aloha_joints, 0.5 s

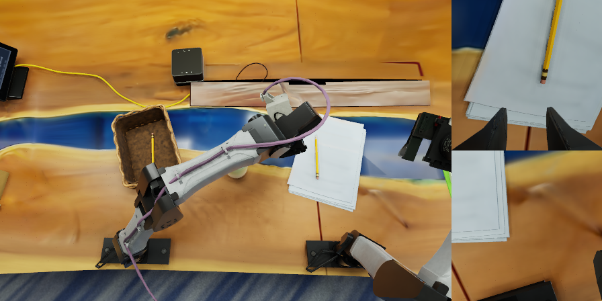R joints -31 71 89 -78 -6 -11, 210 -425 281, 48 -17 -86, -32 -95 1, 87. L joints -60 127 123 -54 -13 -69, 282 -161 168, 46 -34 -82, 11 -89 43, 23. Camera 0 -1 851, 37 5 -93, 2 -100 -4
[-1.042, 2.214, 2.153, -0.938, -0.224, -1.196, 0.26, -0.536, 1.231, 1.549, -1.361, -0.100, -0.193, 1.00]

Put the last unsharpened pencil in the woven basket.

[-0.846, 2.032, 1.984, -1.006, 0.173, -1.172, 0.33, -0.536, 1.231, 1.549, -1.361, -0.100, -0.193, 1.00]
